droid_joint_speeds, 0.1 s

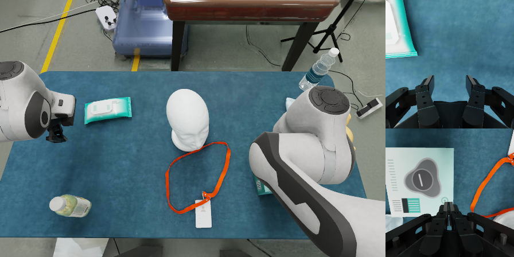R joints 4 -12 -3 -148 -1 137 127, 429 -239 193, 0 0 -100, -18 98 0, 1. L joints 10 10 11 -131 10 141 49, 489 460 143, -4 13 -99, -99 -15 2, 50. Camera 214 -10 864, 39 2 -92, 5 -100 0

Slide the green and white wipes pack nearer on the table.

[0.00, 0.00, 0.00, 0.00, 0.00, 0.00, 0.00, 1.00, -0.01, 0.35, -0.02, 0.37, -0.02, -0.02, -0.07, 0.42]
